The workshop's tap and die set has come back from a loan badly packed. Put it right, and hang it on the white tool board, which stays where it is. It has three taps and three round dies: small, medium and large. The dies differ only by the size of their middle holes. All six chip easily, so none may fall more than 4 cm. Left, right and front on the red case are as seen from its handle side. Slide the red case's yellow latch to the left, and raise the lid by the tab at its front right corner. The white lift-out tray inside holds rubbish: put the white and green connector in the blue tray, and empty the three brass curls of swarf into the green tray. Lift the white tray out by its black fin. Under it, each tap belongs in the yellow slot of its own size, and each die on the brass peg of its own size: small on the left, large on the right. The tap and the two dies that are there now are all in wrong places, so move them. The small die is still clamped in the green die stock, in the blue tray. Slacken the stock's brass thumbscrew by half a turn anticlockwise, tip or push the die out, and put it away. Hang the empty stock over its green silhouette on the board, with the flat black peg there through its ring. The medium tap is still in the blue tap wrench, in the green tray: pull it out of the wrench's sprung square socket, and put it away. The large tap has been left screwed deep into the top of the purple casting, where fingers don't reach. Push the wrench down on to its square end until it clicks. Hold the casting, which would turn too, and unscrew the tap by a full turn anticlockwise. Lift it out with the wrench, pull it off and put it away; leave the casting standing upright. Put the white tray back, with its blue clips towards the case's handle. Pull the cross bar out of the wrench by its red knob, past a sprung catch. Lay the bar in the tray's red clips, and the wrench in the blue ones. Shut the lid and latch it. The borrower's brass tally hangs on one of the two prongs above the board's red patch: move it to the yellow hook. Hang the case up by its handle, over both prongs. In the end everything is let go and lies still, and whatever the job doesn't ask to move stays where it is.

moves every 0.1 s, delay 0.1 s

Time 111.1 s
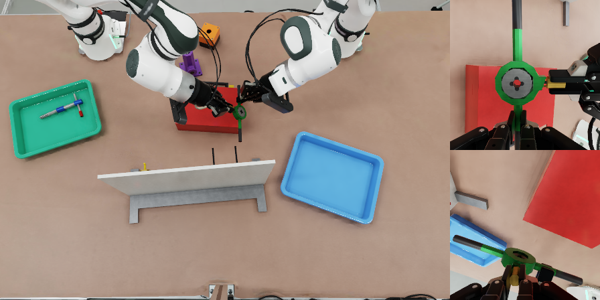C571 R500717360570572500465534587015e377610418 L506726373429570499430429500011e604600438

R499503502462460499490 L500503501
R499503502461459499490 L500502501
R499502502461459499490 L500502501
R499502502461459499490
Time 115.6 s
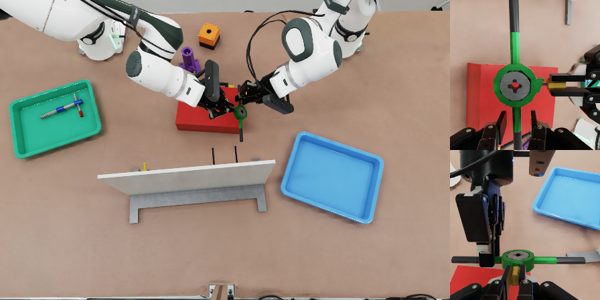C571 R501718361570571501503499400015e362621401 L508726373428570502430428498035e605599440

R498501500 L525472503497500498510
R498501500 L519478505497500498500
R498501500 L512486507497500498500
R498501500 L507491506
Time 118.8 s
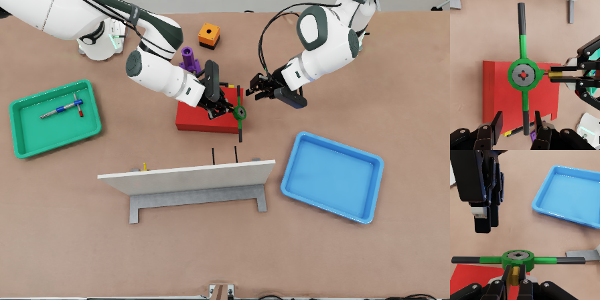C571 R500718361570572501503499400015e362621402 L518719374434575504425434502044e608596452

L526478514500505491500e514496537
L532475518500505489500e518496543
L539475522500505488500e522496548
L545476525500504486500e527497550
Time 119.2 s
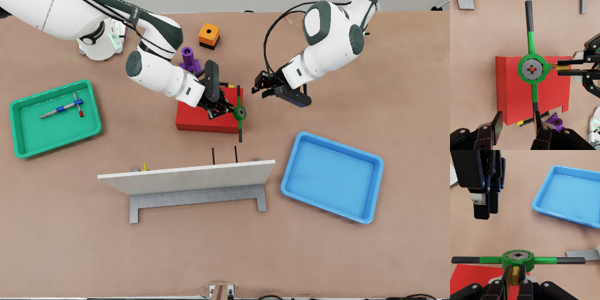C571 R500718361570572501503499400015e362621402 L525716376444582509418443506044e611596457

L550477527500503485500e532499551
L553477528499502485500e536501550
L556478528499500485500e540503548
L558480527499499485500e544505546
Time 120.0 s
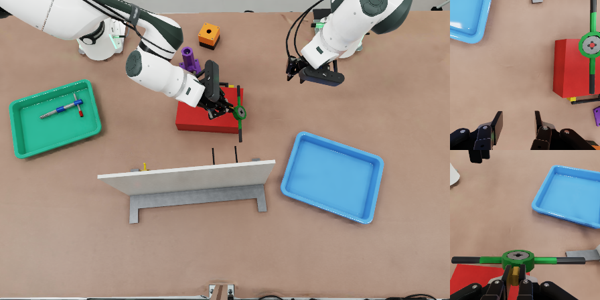C571 R500718361570572501503499400014e362621402 L557707383478597508403478507044e629596473

L551491521497496488500e550515527
L547492519497496490500e550516523
L542494518497496492500e548517520
L537495517497497493500e545517518
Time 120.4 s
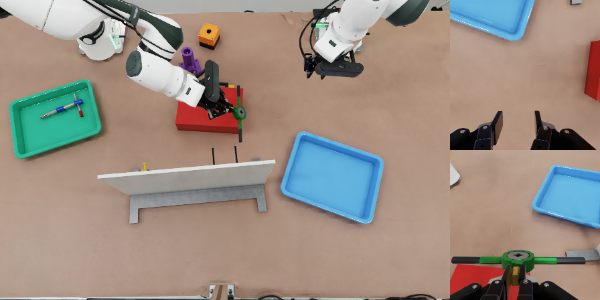C571 R500718361570572501503499400014e362621402 L573706385493600504400493502044e639599477

L531496516498498495500e542517515
L525497515498498496500e537516513
L518497514498499498500e532515511
L512497513e526513511
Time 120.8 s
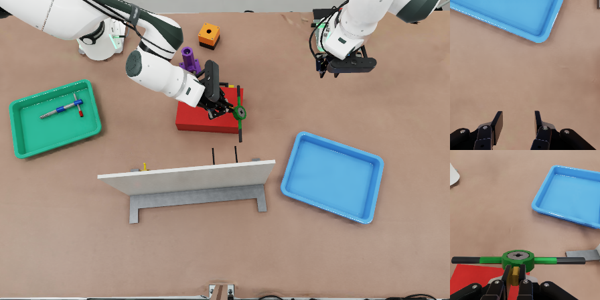C571 R500718361570572501503499400014e362621402 L582706385501600501400501498044e647601478

L506497514e520511510
L502497513
L501497513
L500497513
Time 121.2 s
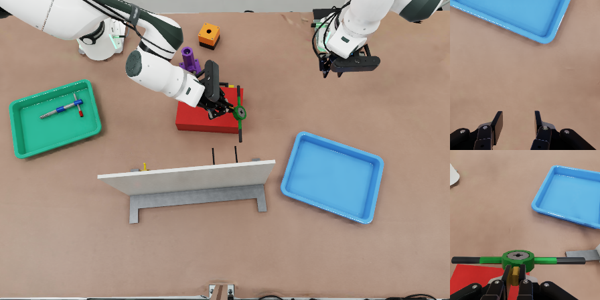C571 R500718361570572501503499400014e362621402 L583706385501600500400501498044e649602479

L500497512
L500497511
L500497508
L500497504
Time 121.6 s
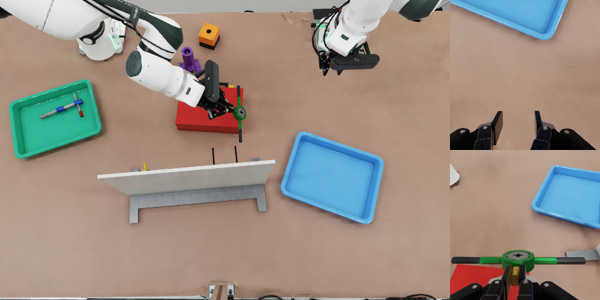C571 R500718361570572501503499400014e362621402 L583706388500600500400500499044e652604481

L500498501
hold
hold
L500501498
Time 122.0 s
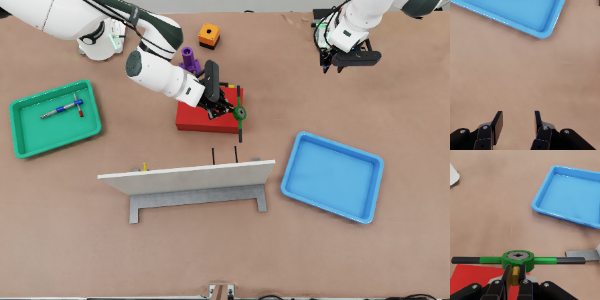C571 R500718361570572501503499400014e362621402 L583705389499600500400499499044e653605482

L500501498
L500501498
L500501498
L500501498
L500501498
L500501498
L500501498
L500501498
L500501498
L499501498
L499501498
L499500498
L499499498
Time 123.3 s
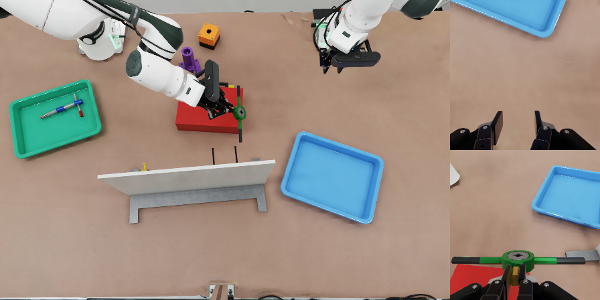C571 R500718361570572501503499400014e362621402 L583706389500600501400500499044e653604481

L499498498
L499498498
hold
hold
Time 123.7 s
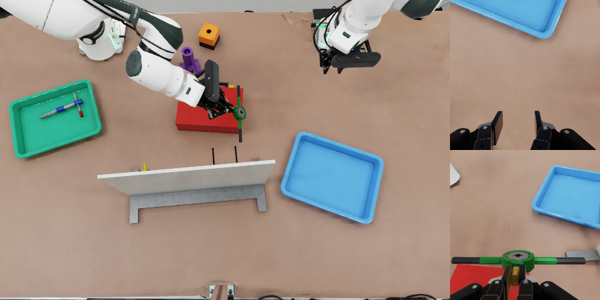C571 R500718361570572501503499400014e362621402 L583705388500600500400500499044e652604481

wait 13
R505500507499497502490
R510500514497493505490
R518500525495487509490
R524500532493482513490
R527499533490480515490
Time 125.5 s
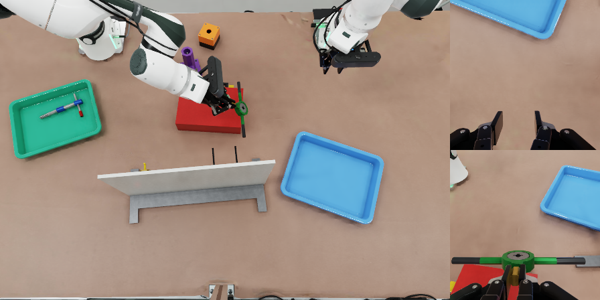C571 R504719369567574508513498401014e366620403 L583705388500600500400500499044e652604481

R527498530488479516490
R517498516489485513490
R516500514490484513490
R515503515490483513490
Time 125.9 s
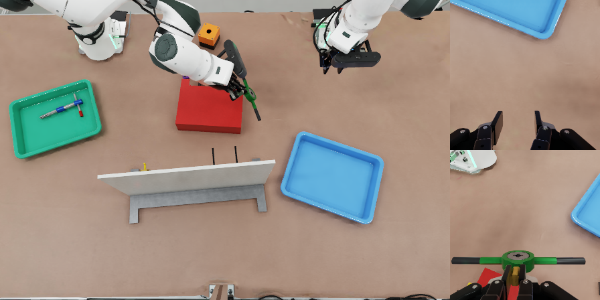C571 R512718381557581514533494406014e375619406 L583705388500600500400500499044e652604481

R517508518490479513490
R521510521490477513490
R523514521491476512490
R525518519493475511490
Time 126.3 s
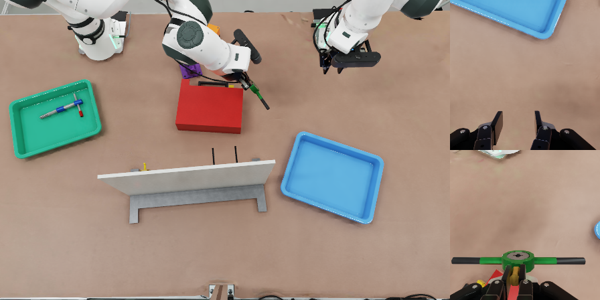C571 R517720391543588519554492416014e383620408 L583705388500600500400500499044e652604481

R524525514494475510490
R524531509496474509490
R521539503497474508490
R520543498498474507490
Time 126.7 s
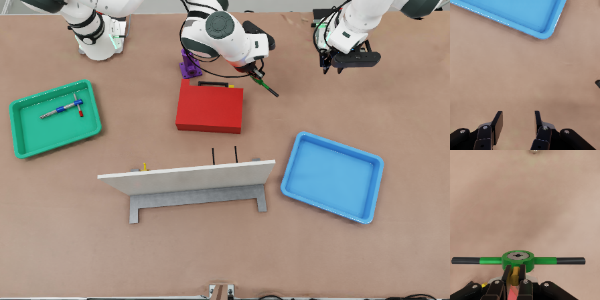C571 R522724399530592525575494434014e392626408 L583705388500600500400500499044e652604481

R515536493498482506490
R512535489499485505490
R508533486498486505490
R505531486497487505490
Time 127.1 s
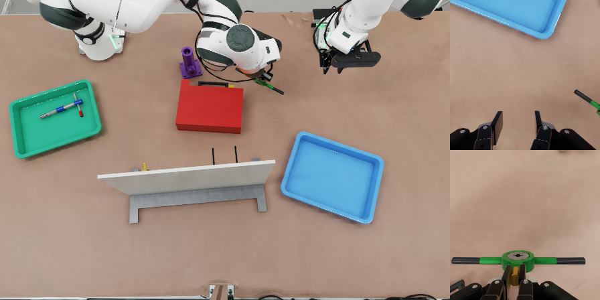C571 R526732400522592531586496450014e399635405 L583705388500600500400500499044e652604481

R504529486497488505490
R503524488497492505490
R502522488497493504490
R501520488496494504490
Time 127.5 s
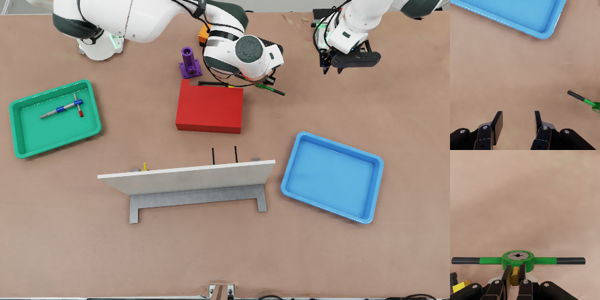C571 R527737399518592534591497458014e402641404 L583705388500600500400500499044e652604481

R499521488496494505490
R499522488496494505490
R499522488496494505490
R499522488496494505490
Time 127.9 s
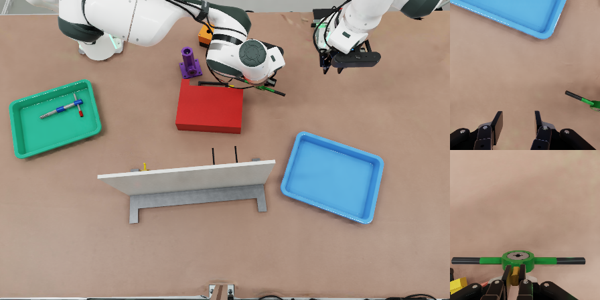C571 R527739399516592535593498464014e404644403 L583705388500600500400500499044e652604481

R499520489496496505490
R499517489496498504490
R498515490496499504490
R497513490496499504490
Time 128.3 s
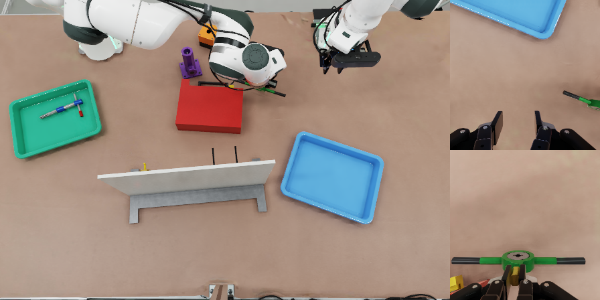C571 R528741398515592536594498466014e406646403 L583705388500600500400500499044e652604481

R497513490496499504490
R497513490496499504490
R498511492497499504490
R499508496498500503490
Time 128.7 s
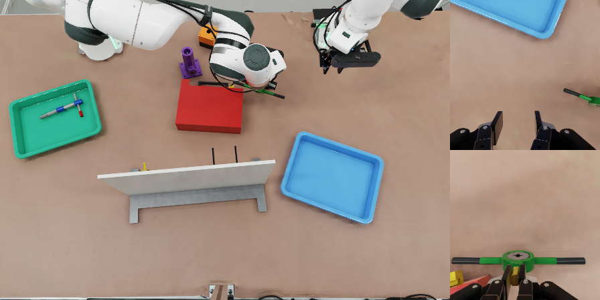C571 R527743396512594533595499467014e406647404 L583705388500600500400500499044e652604481

R501504498
hold
hold
R498498500
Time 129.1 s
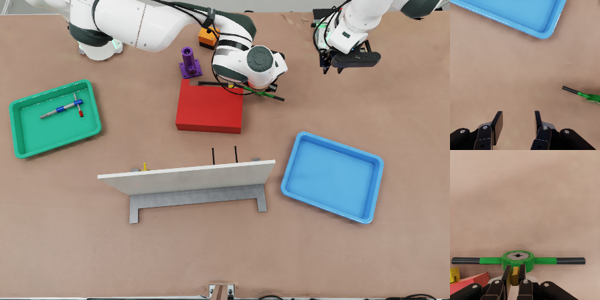C571 R527745396511594533595500468014e408649404 L583705388500600500400500499044e652604481

R498498500
R498499501
R498499501
R498499501
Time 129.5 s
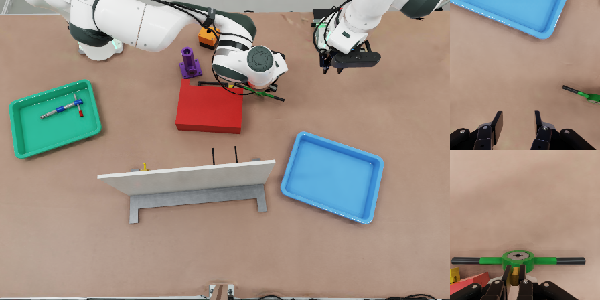C571 R527744396511594532594501467014e408648404 L583705388500600500400500499044e652604481

R498499501
R498499501
R498499501
R498499501
R498499501
R498499501
R498499501
R498499501
R498499500
R498498500
R498498499
R499498501496500501490
R500499502492500503490
R501500505485500505490
R504500508480500506490
R506501510476500507490
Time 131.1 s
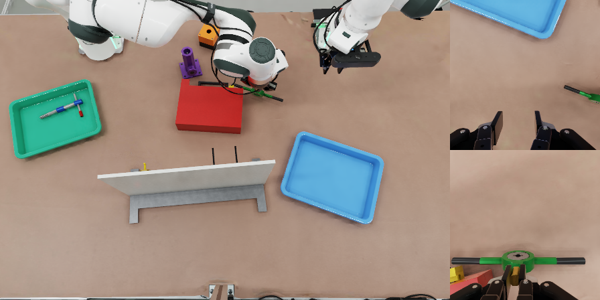C571 R526744397507597523594501467014e410645407 L583705388500600500400500499044e652604481

R507500509475500508490
R507500507474500508490
R506500504474500508490
R504500503475500508490
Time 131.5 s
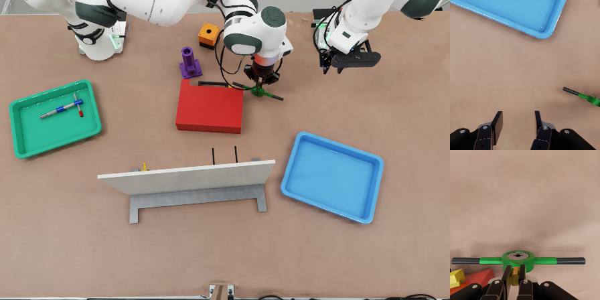C571 R528745401498600498594501466014e415641417 L583705388500600500400500499044e652604481

R504501502475499508490
R505500502475499508490
R506500502475499509490
R509500503475500509490
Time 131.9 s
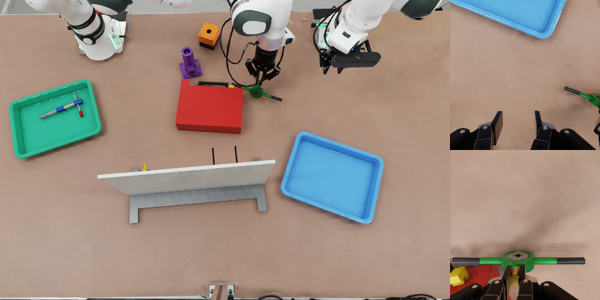C571 R527746403490596473594501467014e421640427 L583705388500600500400500499044e652604481

R511500504476500508490
R513502503482500505490
R514506504483499505490
R513510502483499506490
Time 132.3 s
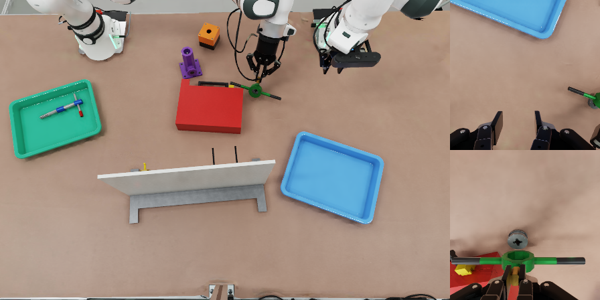C571 R527744405483587453594500467014e427642436 L583705388500600500400500499044e652604481

R513512501486500505490
R514513504487500505490
R514513505487500505490
R513511503490499504490
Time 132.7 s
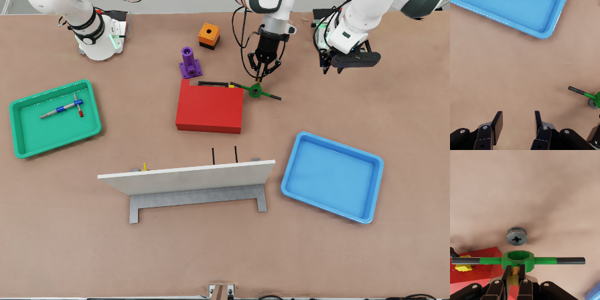C571 R527745405479578441594500466014e430647442 L583705388500600500400500499044e652604481

R512510503493499503490
R511508502496499501490
R510506500
R509506500
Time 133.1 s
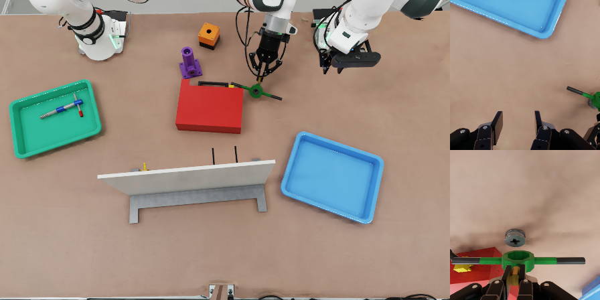C571 R528745406478575438594500466014e432651445 L583705388500600500400500499044e652604481

R508506501
R508506502
R508503502
R508499500
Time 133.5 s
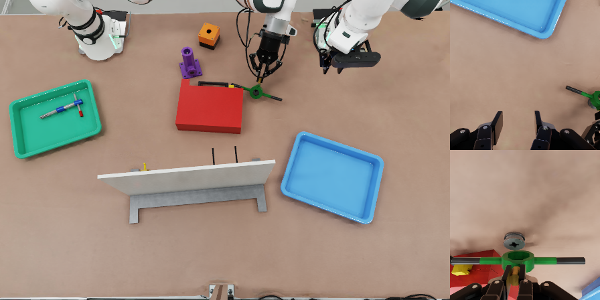C571 R529748407478574437594500467014e433653446 L583705388500600500400500499044e652604481

R506496498
R503495497
R501496497
R499498499
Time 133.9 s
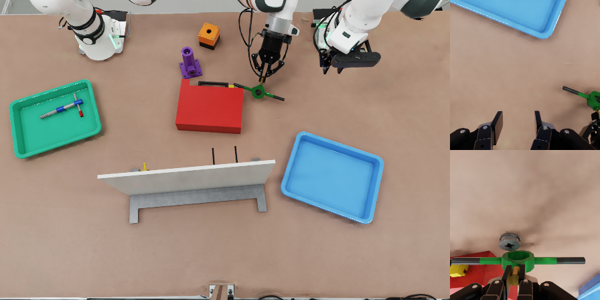C571 R531747406478574436594499467014e434655447 L583705388500600500400500499044e652604481

R497500500
R497501501
R497501501
R497501501
R497501501
R497501501
R497501501
R498500501
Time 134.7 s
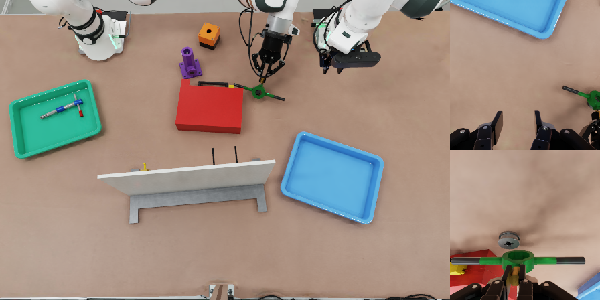C571 R531747406478574436594500467014e434655447 L583705388500600500400500499044e652604481

hold
R499499501
R500498502
R500498502
R500488502
R500477501
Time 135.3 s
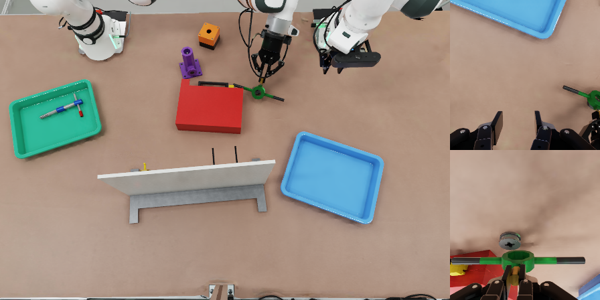C571 R531747406478574436594500467014e434654447 L583705388500600500400500499044e652604481

R499469495
R498464489502500501490
R497470476503499501490
R497479466504499501490
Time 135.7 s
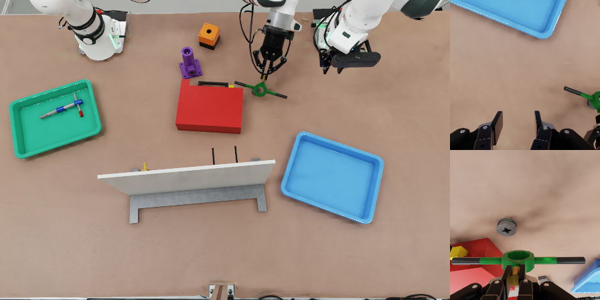C571 R532738403479574436595499468014e432651445 L583705388500600500400500499044e652604481

R496488462504499501490
R498494459504498501490
R500496459505498500490
R502495458505497500490
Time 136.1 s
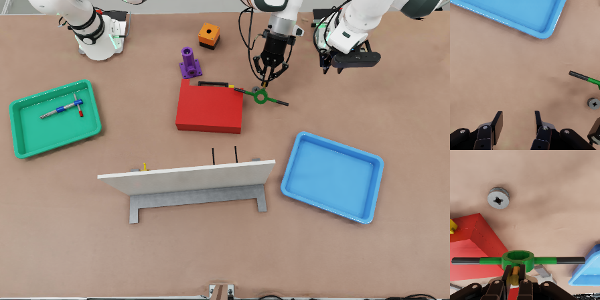C571 R531734390479576438595501470014e430648440 L583705388500600500400500499044e652604481

R503496471504498499490
R504494470504498499490
R504492468504497499490
R504491462505497499490
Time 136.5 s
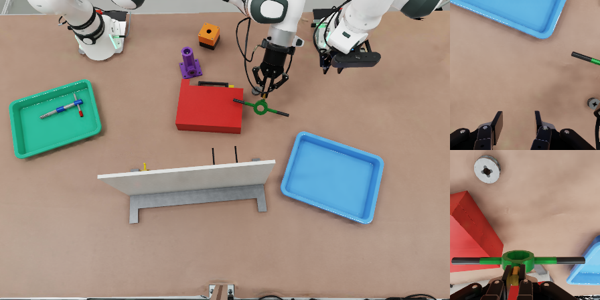C571 R530732379481577439596502472014e429648435 L583705388500600500400500499044e652604481

R504493470504498499490
R502493467504498499490
R502493465505497499490
R501492460505496499490
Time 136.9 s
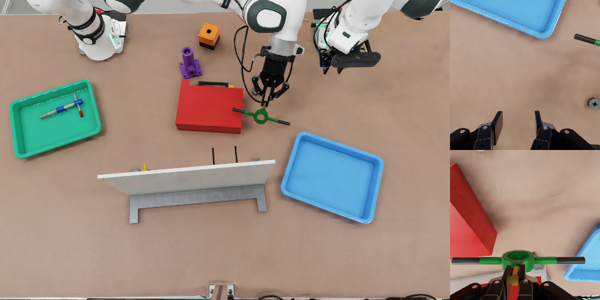C571 R529730368482579441597503475014e427648431 L583705388500600500400500499044e652604481

R502494469504497498490
R498494467505497498490
R495493467506496498490
R492491463506495498490
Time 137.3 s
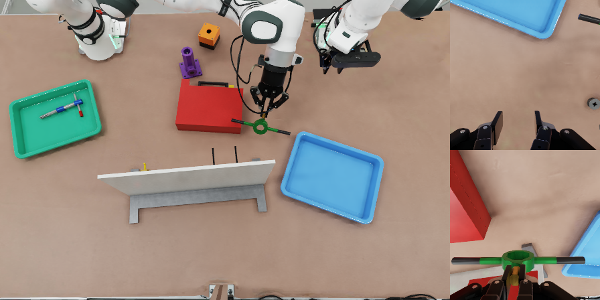C571 R527728356485581444598503478014e424647426 L583705388500600500400500499044e652604481

R494492472505496499490
R486493475506496499490 L491504502
R479495479506494499490 L482507503
R472494477507493498490 L474511505
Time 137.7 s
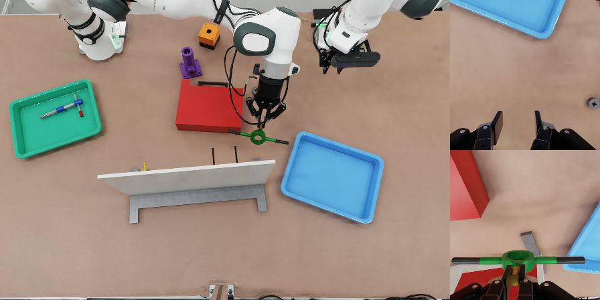C571 R524725346488584447598503483014e420644421 L582705389499600500400499500044e652604481

R475495484506495499490 L478510503
R468494489506495499490 L471513504500499498500
R464495494505495499490 L464516504
R459496497506494499490 L455519506499499498500
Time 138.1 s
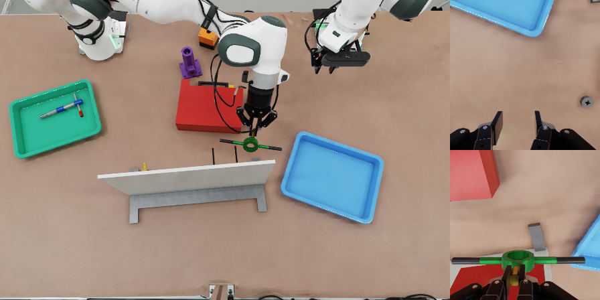C571 R516724339492587451599503488014e412637417 L575708390498600499400498501044e649602478

R465496499505495499490 L463517504
R461496500504496499490 L462518505
R460496501504496499490 L460517504
R456496502504495499490 L454517504500499499500
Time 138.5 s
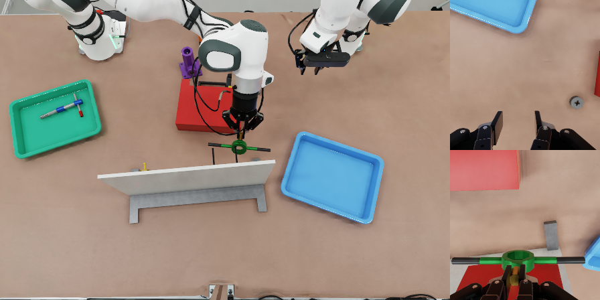C571 R504724337495588454600502493014e404628415 L564713393498600497400498501044e643599473

R464496502504496499490 L461513501
R462494501503497499490 L459514501
R461494501503497499490 L457514502500499498500
R458494501503496498490 L452516503
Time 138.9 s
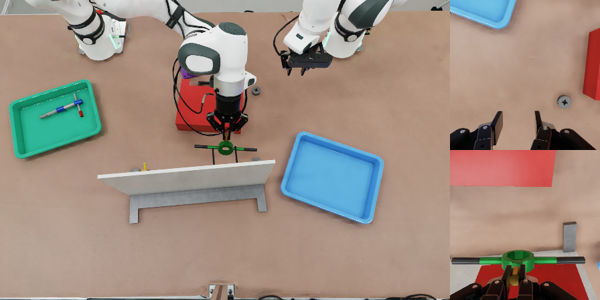C571 R493724336496590456600503497014e395621416 L554717395498600496400498502044e636597467

R466493501503497498490 L459513502
R464492498503497498490 L457515502
R463491497502497498490 L455516502500499498500
R460491495502497498490 L450517503
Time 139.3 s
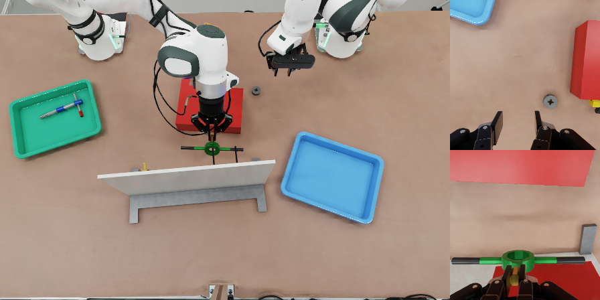C571 R481724336498591458600503500014e388615418 L543721397498600496400498503044e627595462

R468491496502498498490 L458515502
R467490494 L457516503500499498500
R467489493501498498490 L455517503
R464488491501497498490 L450518504499499499500
